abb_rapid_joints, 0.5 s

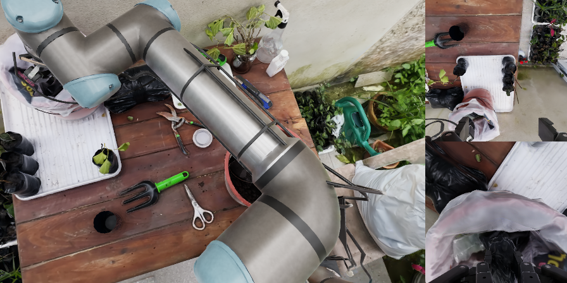R joints 117 -45 50 -113 -87 -9, 706 224 209, 25 19 -95, -61 80 0, 31. L joints 72 -127 111 -103 -83 -16, 373 359 433, 49 -2 -87, 1 100 -2, 88. Camera 282 46 885, 23 -19 -95, -26 -96 13
T_ROB_R: MoveAbsJ [117.4,-44.5,49.8,-113.3,-87.1,-9.4], vmax, fine, tool0;
T_ROB_R: g_MoveTo 30.6;
T_ROB_L: MoveAbsJ [71.9,-126.7,111.1,-103.0,-82.6,-16.1], vmax, fine, tool0;
T_ROB_L: g_MoveTo 87.5;

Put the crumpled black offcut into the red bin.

T_ROB_R: MoveAbsJ [117.5,-42.2,52.1,-117.5,-87.2,-9.3], vmax, fine, tool0;
T_ROB_R: g_MoveTo 0.2;
